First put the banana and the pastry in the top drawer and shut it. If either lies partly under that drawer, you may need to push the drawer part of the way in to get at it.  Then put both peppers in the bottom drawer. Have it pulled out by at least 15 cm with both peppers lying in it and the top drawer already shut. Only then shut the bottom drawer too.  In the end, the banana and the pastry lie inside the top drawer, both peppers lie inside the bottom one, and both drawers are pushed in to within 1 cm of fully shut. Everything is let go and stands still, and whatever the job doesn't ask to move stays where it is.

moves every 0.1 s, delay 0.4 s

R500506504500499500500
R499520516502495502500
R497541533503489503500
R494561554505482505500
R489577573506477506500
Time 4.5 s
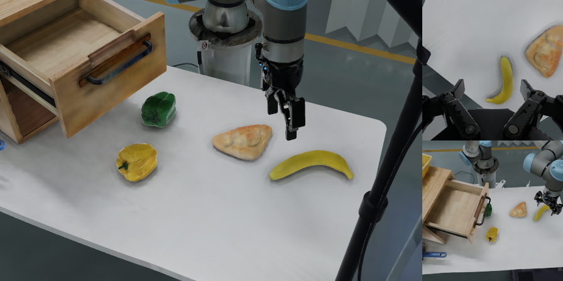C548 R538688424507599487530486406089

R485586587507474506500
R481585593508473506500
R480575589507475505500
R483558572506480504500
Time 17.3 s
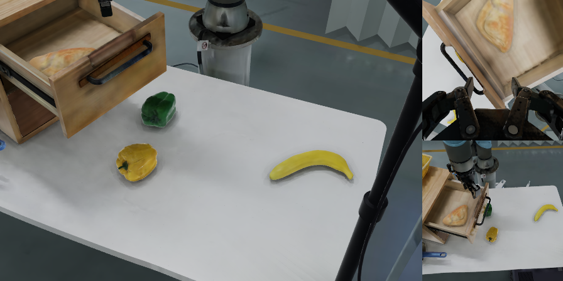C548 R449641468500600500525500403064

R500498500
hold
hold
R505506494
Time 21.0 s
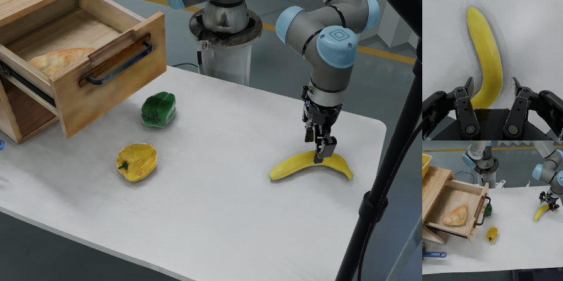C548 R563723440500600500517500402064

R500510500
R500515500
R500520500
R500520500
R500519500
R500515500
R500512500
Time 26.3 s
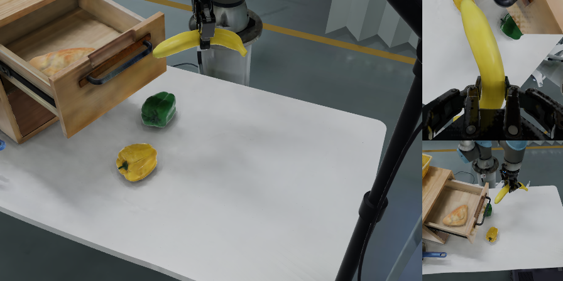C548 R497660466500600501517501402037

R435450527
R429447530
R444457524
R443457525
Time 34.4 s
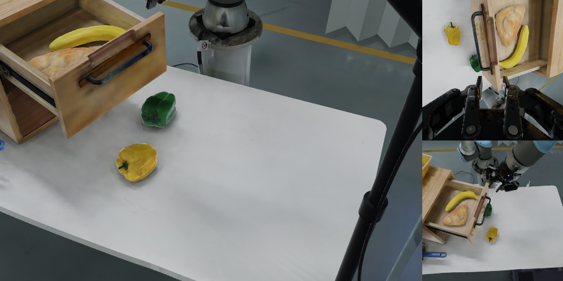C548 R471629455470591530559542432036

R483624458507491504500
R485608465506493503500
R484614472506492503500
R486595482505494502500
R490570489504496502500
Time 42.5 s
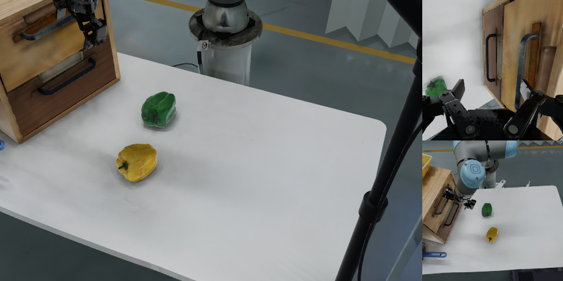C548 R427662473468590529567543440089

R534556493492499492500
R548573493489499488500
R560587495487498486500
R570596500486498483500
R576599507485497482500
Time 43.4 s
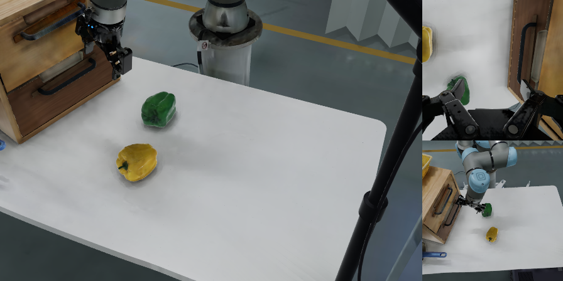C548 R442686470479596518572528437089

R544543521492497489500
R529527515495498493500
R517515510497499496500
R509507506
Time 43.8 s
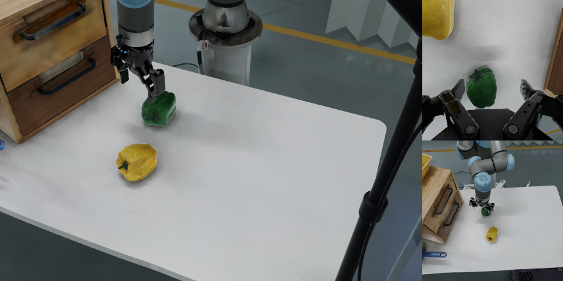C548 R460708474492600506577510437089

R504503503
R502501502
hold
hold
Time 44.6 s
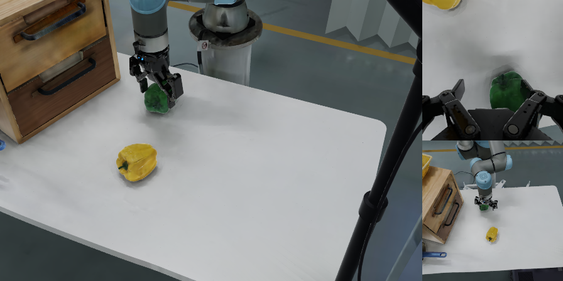C548 R469717478500600500578500438089

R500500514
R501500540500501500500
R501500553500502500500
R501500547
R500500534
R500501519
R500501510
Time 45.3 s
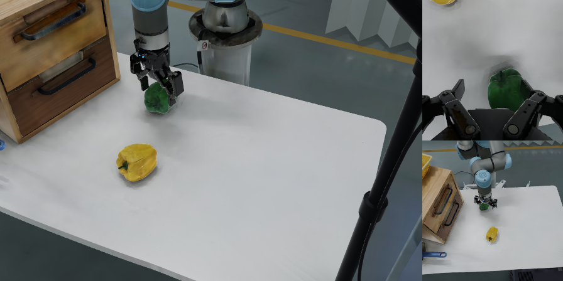C548 R470717481500600500578500437089

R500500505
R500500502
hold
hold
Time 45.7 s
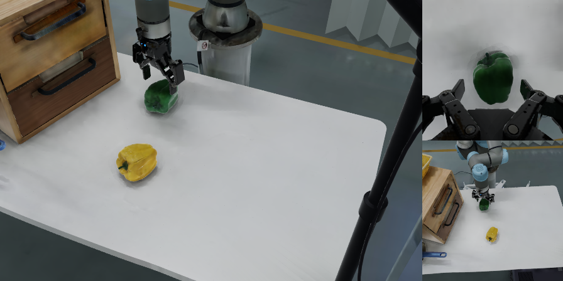C548 R470716491500600500577500436089

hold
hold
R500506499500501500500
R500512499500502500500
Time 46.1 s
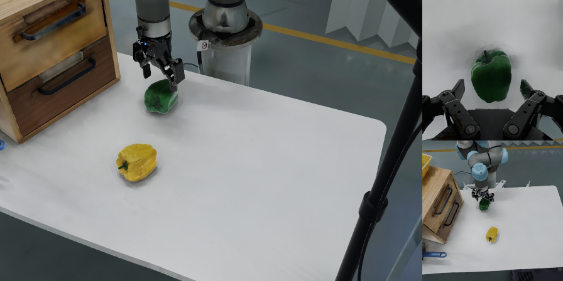C548 R470716492500600500577500436089

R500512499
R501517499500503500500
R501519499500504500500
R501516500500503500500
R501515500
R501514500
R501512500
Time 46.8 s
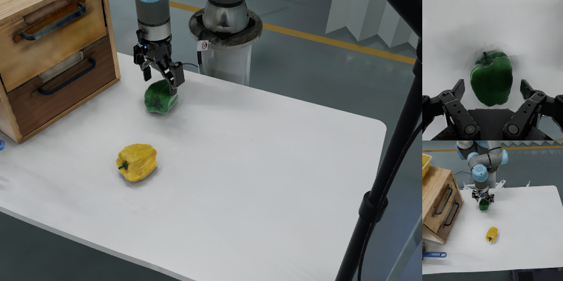C548 R470719491500600500576500435089

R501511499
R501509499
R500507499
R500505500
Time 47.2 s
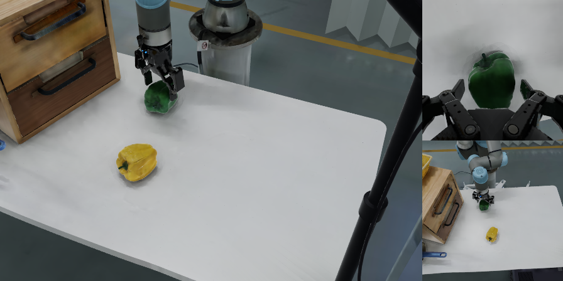C548 R470723491500600500574500433089

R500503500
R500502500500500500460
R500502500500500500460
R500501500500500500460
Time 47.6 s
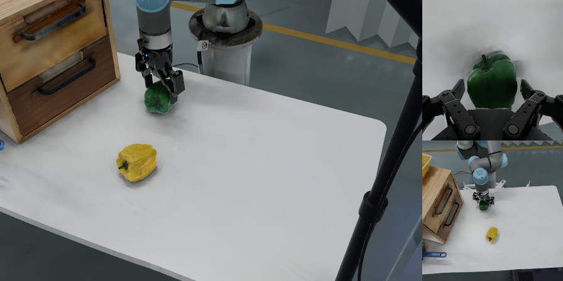C548 R470725491500600500574500433089

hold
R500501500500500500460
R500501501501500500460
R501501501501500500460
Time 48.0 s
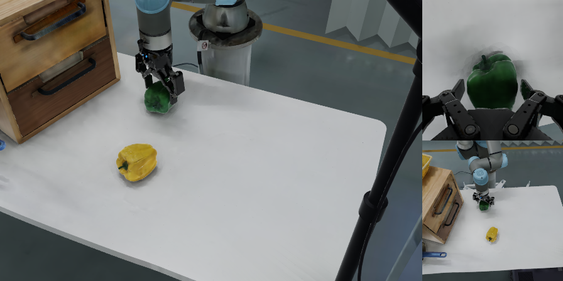C548 R470725491500600500574500433081

R501501501501500500460
hold
hold
hold
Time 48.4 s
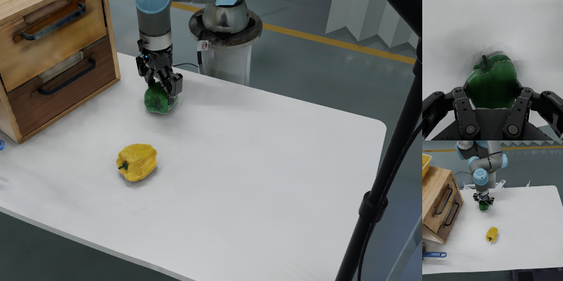C548 R470725491500600499574500433067

hold
R504491504
R508482507
R512480510
R515480511
R517484513
R517488513
R517495513
R517500514
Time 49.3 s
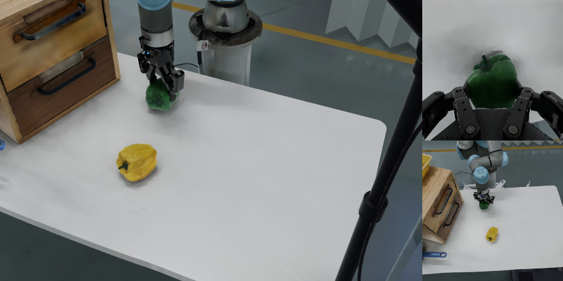C548 R472723492500600500574500433067

R518504514
R518505513
R514510510
R509514506
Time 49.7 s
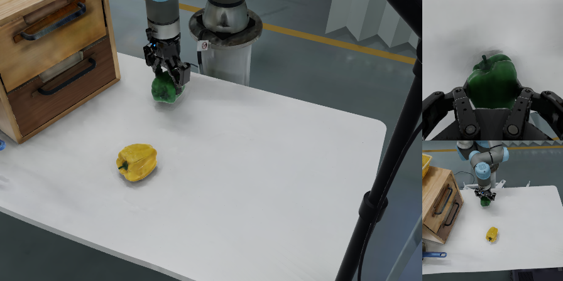C548 R476720495500600500574500433067

R505513504
R503512502
R502509501
R501507500
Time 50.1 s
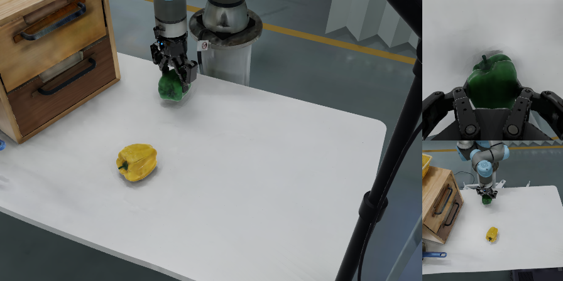C548 R480721498500600501574501433067

R501504500500500500522
R500503500500500500522
R500502500500500500522
R500501500500500500522
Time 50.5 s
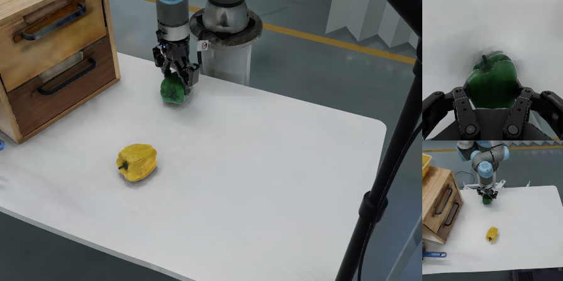C548 R481724499500600500574500433067

R500500500500500500518
hold
R500489500
R500478500
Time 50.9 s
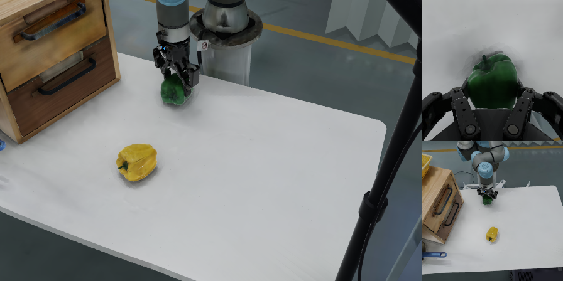C548 R481725499500600500574500433078

R500464496
R499454491
R499461491
R499472493
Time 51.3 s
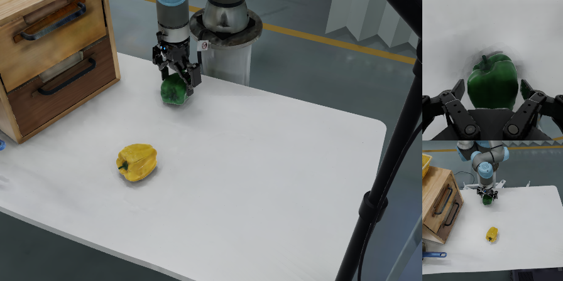C548 R481725499500600501574501433088

R499483495
R499491497
R500495498
R500496499
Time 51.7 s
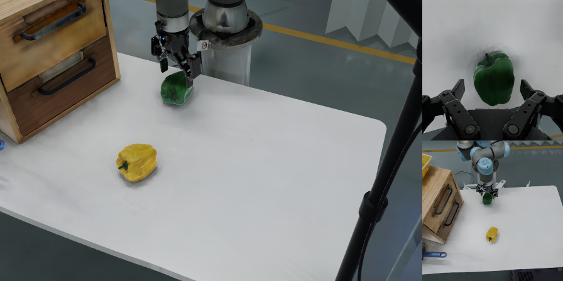C548 R480716498500600501574501433088

R500497499
hold
hold
hold
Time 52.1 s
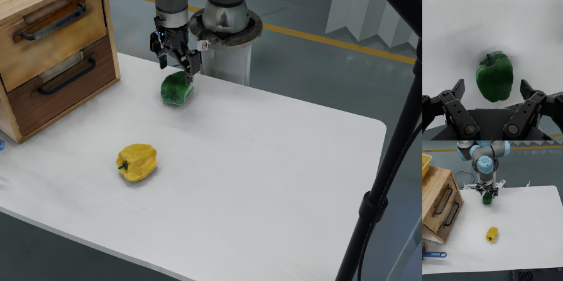C548 R480714497500600501574501433088

R499500495
R496497480500501500500
R491494459500503500500
R485492434500504500500
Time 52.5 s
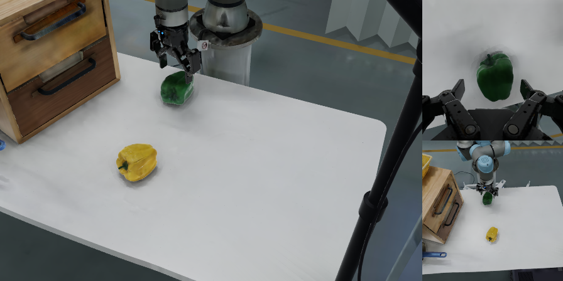C548 R480713497500600500574500433088

R478491411500506500500
R471494393500507500500
R465500382500508500500
R460508379500508500500
R457515383500508500500
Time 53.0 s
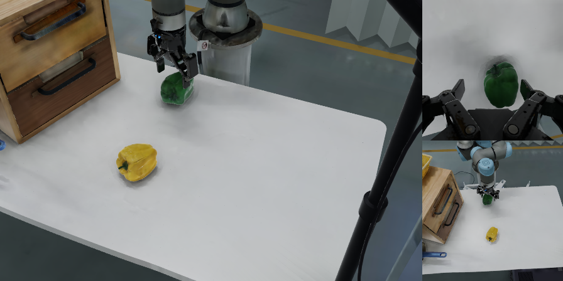C548 R478711488500600500573500432088

R458520394500508500500
R462522412500507500500
R470520435501505500500
R480515458501503500500
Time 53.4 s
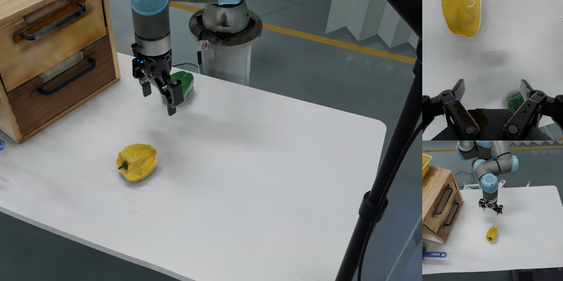C548 R470710461500600500569500427088

R488511476
R493507488
R497505495
R498503498
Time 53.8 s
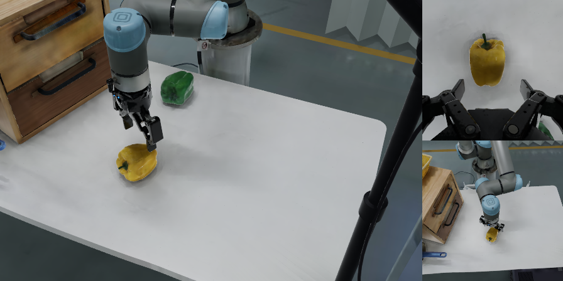C548 R461714439500600500565500424088

R499503500
R499502500
hold
hold
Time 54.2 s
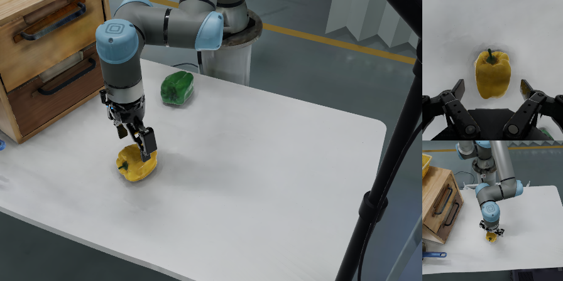C548 R459716435500600500564500423088

hold
hold
hold
R501506500
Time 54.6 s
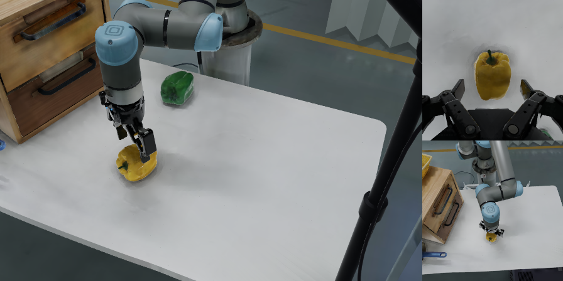C548 R458716435500600500564500423088

R501512500
R501513500
R501517500
R500519500
R500517500
R500516500
R501515500
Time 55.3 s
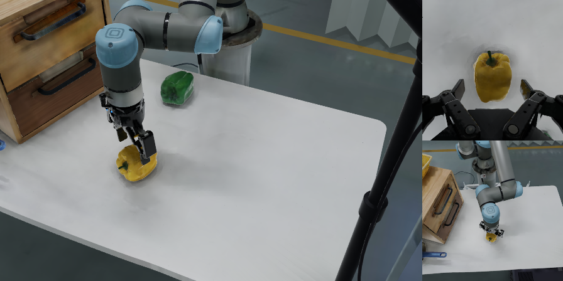C548 R458718435500600500564500423088

R501513501
R501512501
R501509501
R501508500
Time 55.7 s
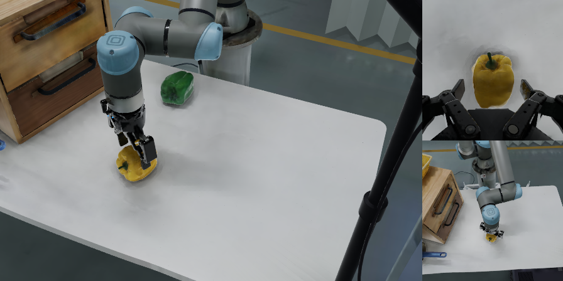C548 R458722434500600500564500423088

R500505500
R500504500
R500502500500500500460
R501502501500500500460
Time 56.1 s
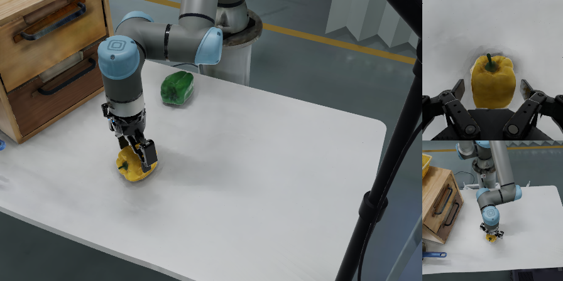C548 R458724435500600500564500423088

R501501501500500500460
hold
R501501500500500500460
R501500500500500500460
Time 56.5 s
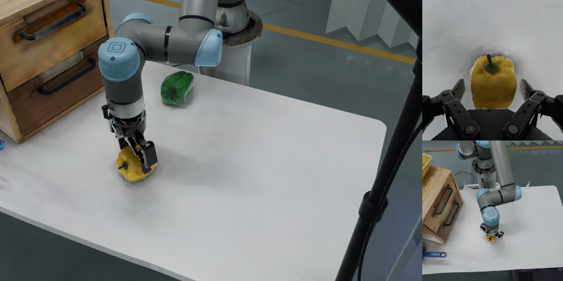C548 R458725434500600500564500423088

R501500500500500500460
R501500500500500500460
hold
hold
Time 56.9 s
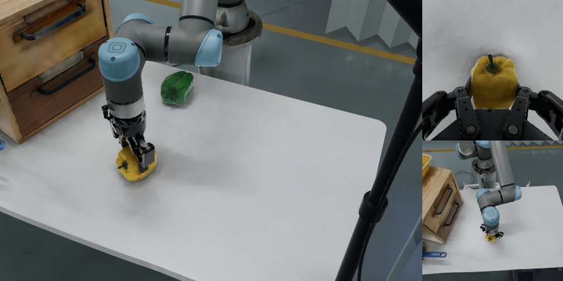C548 R458725435500600500564500423063

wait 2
R502492498
R503484495
R505482490
R507481485
R508482481
R509489479
R509495478
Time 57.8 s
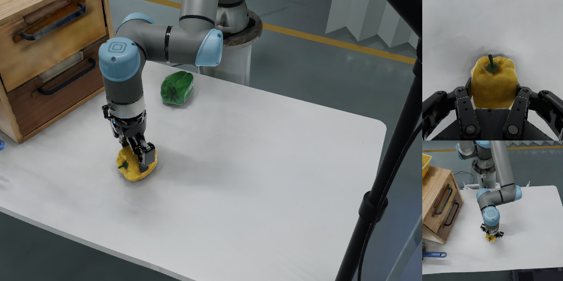C548 R458725434500600501564501423062

R510501478
R508502483
R506508488
R503512492
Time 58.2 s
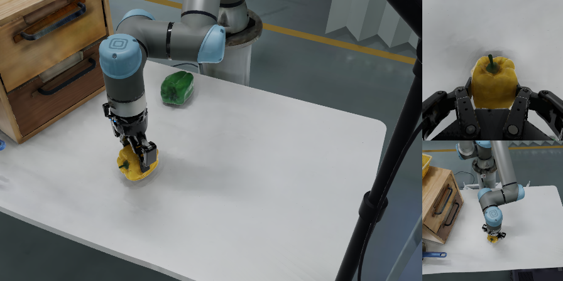C548 R460721430500600500564501423062

R502513496
R501512497
R501509498
R501507499
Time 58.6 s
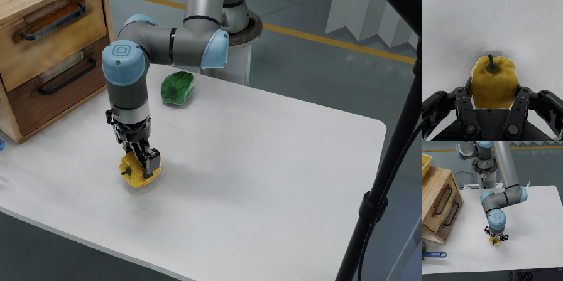C548 R462722426500600500564501423062

R501505500500500499527
R501503500500500499527
R501502500500500499527
R500500500500500500527
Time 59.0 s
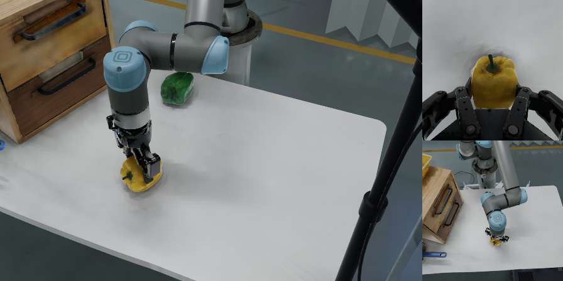C548 R462724425500600500564500423062

R500500500500500500522
R499499500500500500507
R499490500
R499481500
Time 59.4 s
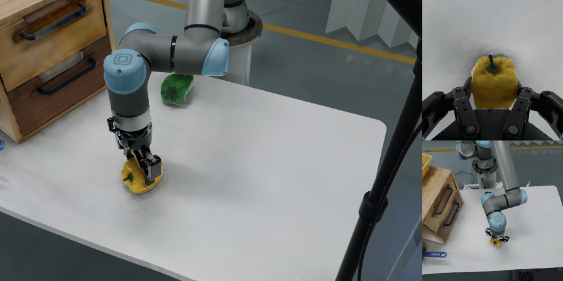C548 R462725425500600500564500423074

R501466502501500501500
R503451502501500502500
R504439504505499506460
R504431505509498510460
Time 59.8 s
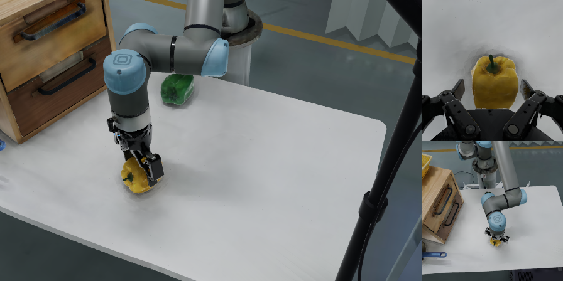C548 R462725426500600500564500423089

R503444504508498509460
R502459503506498507490
R501475502503499505461
R501485501502499503476
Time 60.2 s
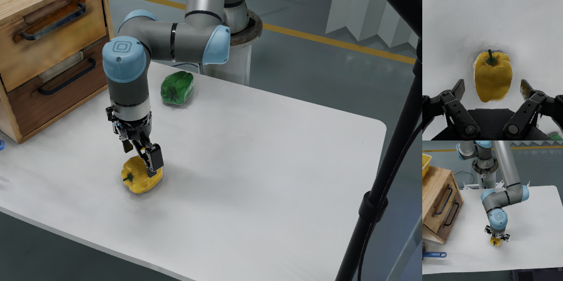C548 R463716426499600503564503423089

R501491500500499501487
R501494499500500501487
R500496499
R500497499
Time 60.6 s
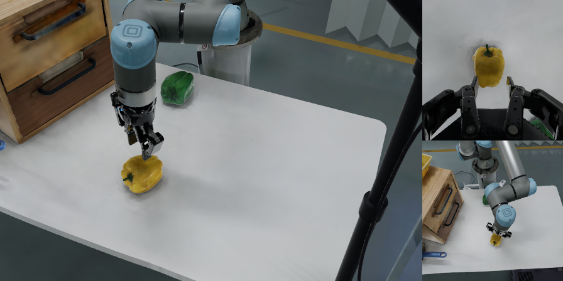C548 R463706427492599509565512425049

hold
hold
hold
hold
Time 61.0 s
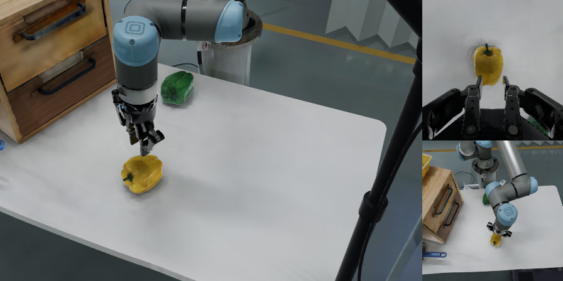C548 R463704427491599509565513425036

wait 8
R493503508502500502500
R474506527507499507500
R447508555513499515500
R419506586521497523500
R429503576518497520500
R417498594523496524500
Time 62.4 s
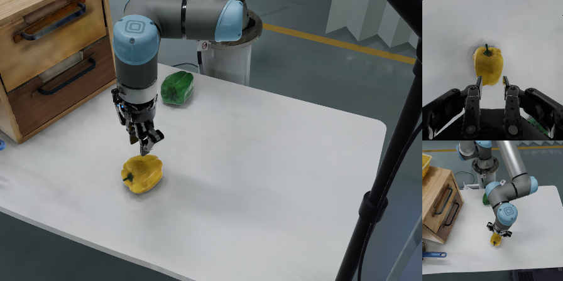C548 R463704428491599509564513425036

R411491604526494526500
R429491585522495521500
R427485589523493521500
R435483582522492519500
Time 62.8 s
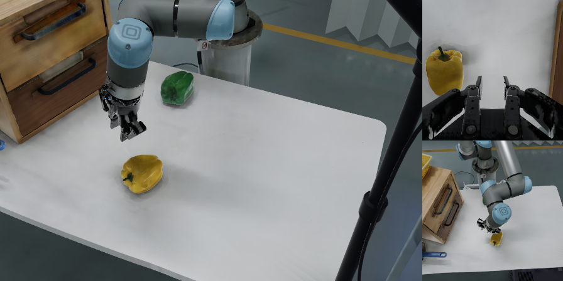C548 R448706444477595522562532429036

R446483569519493516500
R462486549514495511500
R477490530509497507500
R488494516505498504500
